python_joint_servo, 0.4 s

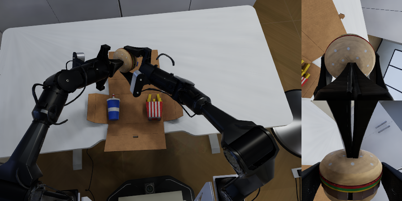R joints 28 103 -66 -46 -33 -16, 424 39 206, 63 76 -16, 53 -27 80, 82. L joints -17 90 -78 -44 38 -48, 405 62 229, 57 -58 -58, 52 -28 80, 0. Camera 31 -22 854, 36 -2 -93, -7 -100 -1
right.servo_j([0.492, 1.797, -1.143, -0.806, -0.570, -0.283])
right.gripper.move(0.082)
left.servo_j([-0.300, 1.566, -1.356, -0.776, 0.660, -0.838])
left.gripper.move(0.000)

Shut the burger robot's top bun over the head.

right.servo_j([0.492, 1.798, -1.148, -0.822, -0.594, -0.272])
right.gripper.move(0.041)
left.servo_j([-0.252, 1.504, -1.337, -0.766, 0.722, -0.843])
